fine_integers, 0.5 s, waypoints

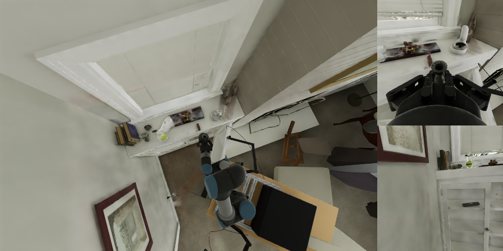R 440 -368 54, 32 -80 -51, -93 -37 0, 25. Camera 513 -188 1393, 7 -17 -98, -92 -38 0
44027,-36819,5359,19314,-12998,11014,2465

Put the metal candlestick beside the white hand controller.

45351,-47260,10676,19914,-12367,11403,0
